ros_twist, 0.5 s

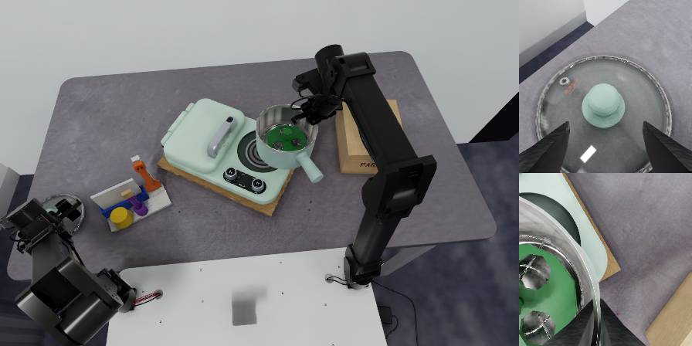R 378 -219 213, 28 21 -94, 45 -89 -7, 4. L 218 508 74, 55 52 -66, 68 -73 0, 58. Camera -146 -44 865, 50 -3 -87, -9 -100 -1

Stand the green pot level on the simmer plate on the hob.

right_twist: {linear: {x: 0.039, y: 0.090, z: -0.006}, angular: {x: 0.00, y: 0.00, z: 0.08}}
right_gripper: {position: 0.000}
left_twist: {linear: {x: 0.000, y: 0.000, z: 0.000}, angular: {x: 0.00, y: 0.00, z: 0.00}}
left_gripper: {position: 0.059}
